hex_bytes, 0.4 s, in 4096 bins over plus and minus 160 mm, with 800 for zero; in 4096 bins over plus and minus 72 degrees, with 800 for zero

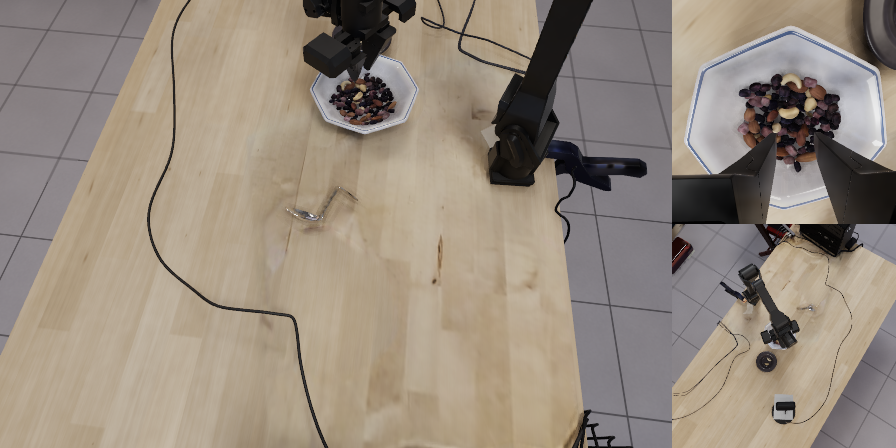R 40 519 538, 4 100 -3, 68 0 73, 27. Camera 597, 0 89 45, 100 0 0

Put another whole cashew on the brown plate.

82B7E6A177FC7FC7FEAD8
